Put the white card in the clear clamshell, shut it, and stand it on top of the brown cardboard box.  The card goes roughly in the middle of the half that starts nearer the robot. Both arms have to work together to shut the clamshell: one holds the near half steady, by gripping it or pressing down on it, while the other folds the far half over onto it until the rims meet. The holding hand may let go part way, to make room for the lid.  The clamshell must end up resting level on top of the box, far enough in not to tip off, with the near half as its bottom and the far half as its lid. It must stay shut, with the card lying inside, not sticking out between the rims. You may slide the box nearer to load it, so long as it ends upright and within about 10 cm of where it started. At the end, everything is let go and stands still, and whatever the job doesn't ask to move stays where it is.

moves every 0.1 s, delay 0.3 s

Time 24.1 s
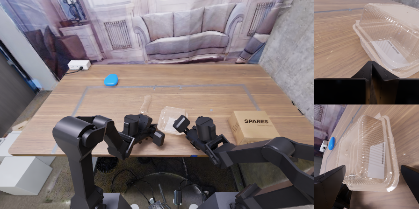C546 R527639346461547579563576485081 L501648355562540567576488436000

R500502499499500500495
R501502499500500500492
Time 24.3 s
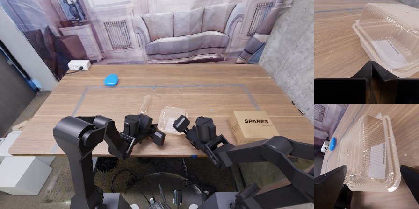C546 R527639347461546580563577486079 L502648355562540567576488436000

R501501499500500500495
R500502499499500500495
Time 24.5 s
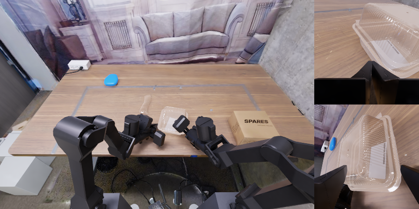C546 R527639347461546580563577486078 L502648355562540567576488436000

R500501500499500500506
hold
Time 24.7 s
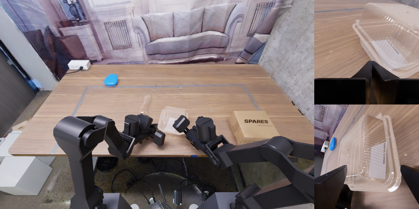C546 R527639347461546580562577486077 L502648355562540567576488436000

hold
hold
